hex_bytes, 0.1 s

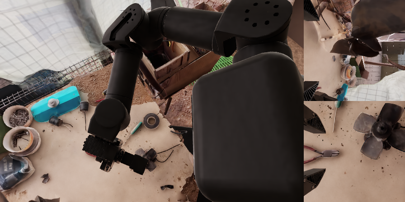R -147 766 59, -7 100 2, -38 0 -93, 71. L -107 630 -155, -93 25 27, 27 -1 96, 108. Camera 816, 0 94 35, 100 0 0

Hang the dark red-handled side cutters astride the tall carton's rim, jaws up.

7EF80684C7F87FF7FC7E3800800800800800800000
